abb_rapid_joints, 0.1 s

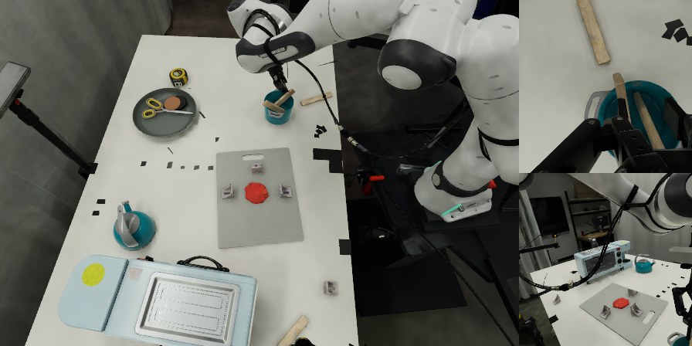R joints -13 42 -32 -91 5 110 -42, 435 -424 158, -42 0 -91, 1 100 0, 40. Camera 585 343 930, -4 -48 -88, -100 8 0
MoveAbsJ [-12.5,42.0,-31.9,-90.8,5.4,109.7,-42.3], vmax, fine, tool0;
g_MoveTo 40.1;

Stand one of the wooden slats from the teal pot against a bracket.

MoveAbsJ [-14.0,42.0,-31.6,-89.6,5.5,110.3,-44.6], vmax, fine, tool0;
g_MoveTo 40.0;
